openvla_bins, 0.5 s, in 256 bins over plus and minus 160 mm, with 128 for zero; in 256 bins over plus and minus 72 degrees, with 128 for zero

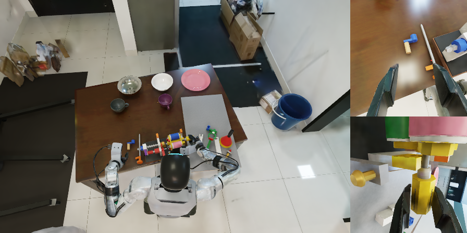R 89 131 1255, -45 -43 79, -9 -85 -51, 27. L -292 204 1139, 11 -35 93, 99 11 -7, 49. Camera 1235, 0 -51 -86

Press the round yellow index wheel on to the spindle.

127 128 129 128 127 128 50 128 128 128 128 128 128 159
